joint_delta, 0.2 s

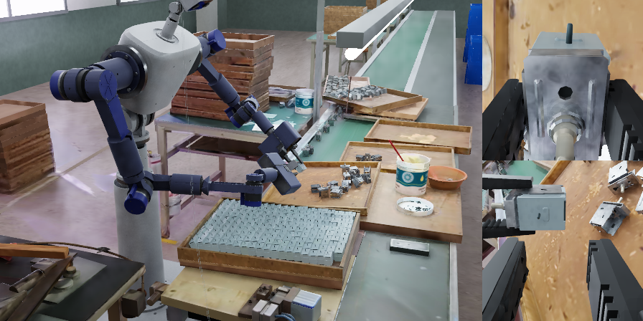R joints -56 106 76 -79 60 65 -44, 534 139 171, 15 96 -25, 72 -28 -63, 21. L joints 36 56 -19 -121 9 70 11, 522 239 164, 75 -22 -63, -66 -8 -75, 25. Base. Head 0 58. Camera 1049 -1616 876, -35 87 -34, 93 38 0

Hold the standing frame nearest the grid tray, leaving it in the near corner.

R514468512430421536630521 L472514498496406559532475 B500500500
